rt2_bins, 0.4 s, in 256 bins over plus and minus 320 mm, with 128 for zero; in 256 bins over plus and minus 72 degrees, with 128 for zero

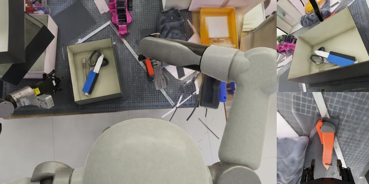R 469 -50 46, 19 5 -98, -24 97 0, 51. L 370 320 91, 52 -63 -58, -81 -15 -57, 0. Camera 126 3 1062, 18 0 -98, -2 -100 0

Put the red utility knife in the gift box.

0 128 128 123 128 128 128 67 128 128 128 128 128 128 255
